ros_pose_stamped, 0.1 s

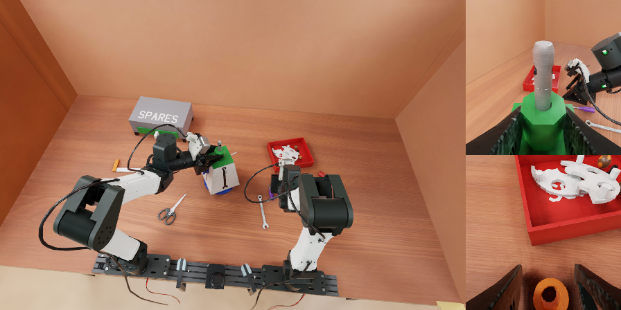R 377 -219 17, 74 5 -67, 7 -100 1, 48. L 345 27 207, 46 -87 -19, -88 -47 -2, 34. Camera -132 -47 920, 55 3 -83, 9 -100 2
right_pose: {position: {x: 0.3770, y: -0.2191, z: 0.0175}, orientation: {x: -0.913, y: -0.035, z: -0.405, w: 0.012}}
right_gripper: {position: 0.0484}
left_pose: {position: {x: 0.3450, y: 0.0268, z: 0.2068}, orientation: {x: 0.657, y: -0.403, z: 0.550, w: 0.323}}
left_gripper: {position: 0.0340}

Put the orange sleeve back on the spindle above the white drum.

right_pose: {position: {x: 0.3737, y: -0.2199, z: 0.0154}, orientation: {x: -0.917, y: -0.035, z: -0.397, w: 0.014}}
right_gripper: {position: 0.0478}
left_pose: {position: {x: 0.3443, y: 0.0269, z: 0.2040}, orientation: {x: 0.660, y: -0.404, z: 0.545, w: 0.322}}
left_gripper: {position: 0.0267}
